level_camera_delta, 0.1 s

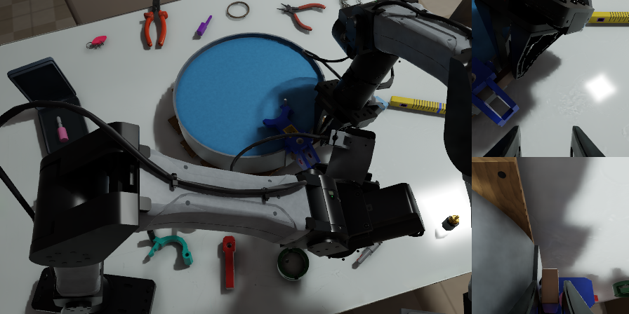R 111 678 398, -42 86 -30, 58 0 -81, 18. L 123 621 296, 21 62 76, 97 -1 -26, 35. Camera 737, -6 88 47, 100 7 0

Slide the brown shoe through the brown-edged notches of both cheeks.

R500500500500500500499 L479467525490510512499
